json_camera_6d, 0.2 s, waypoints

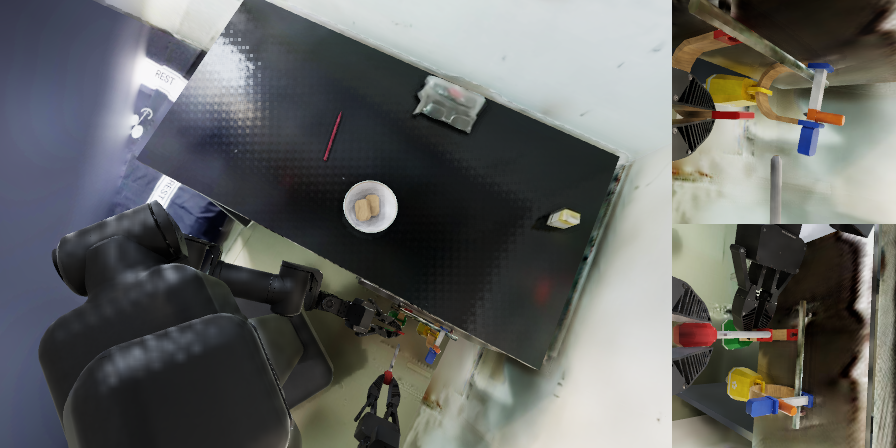R 124 389 847, 31 -58 75, 92 37 -9, 20. L 164 295 958, 84 43 33, -39 90 -19, 6. Camera 808, 0 -21 -98
{"right": {"position": [0.124, 0.389, 0.847], "rotation": [0.232, -0.722, -0.652, 0.923, 0.374, -0.086], "gripper": 0.020}, "left": {"position": [0.164, 0.295, 0.958], "rotation": [0.377, -0.034, -0.926, -0.387, 0.902, -0.190], "gripper": 0.006}}

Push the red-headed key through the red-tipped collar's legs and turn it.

{"right": {"position": [0.124, 0.389, 0.847], "rotation": [0.232, -0.721, -0.652, 0.923, 0.375, -0.086], "gripper": 0.000}, "left": {"position": [0.164, 0.294, 0.959], "rotation": [0.376, -0.032, -0.926, -0.387, 0.903, -0.188], "gripper": 0.000}}
